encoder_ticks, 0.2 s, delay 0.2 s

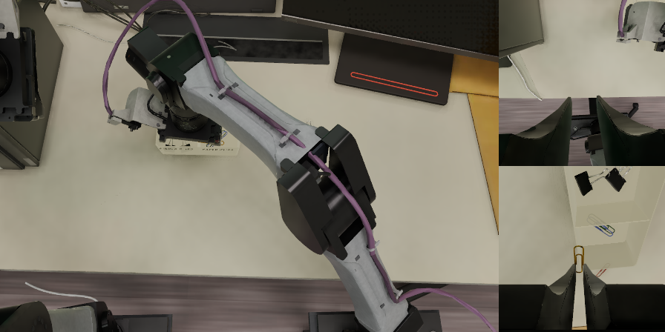R joints 43 131 119 -75 1 -40, 333 50 80, 5 3 -100, 99 -11 5, 8. L joints 10 85 111 -87 5 10, 276 270 311, 48 -1 -88, -2 -100 -1, 27. Camera 2 11 818, 35 -3 -93, -2 -100 3
2539,3543,3407,1199,2054,1588,8,2159,3017,3310,1055,2105,2162,27

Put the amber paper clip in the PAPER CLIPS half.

2465,3634,3537,1197,2046,1947,0,2160,3017,3310,1055,2105,2162,26
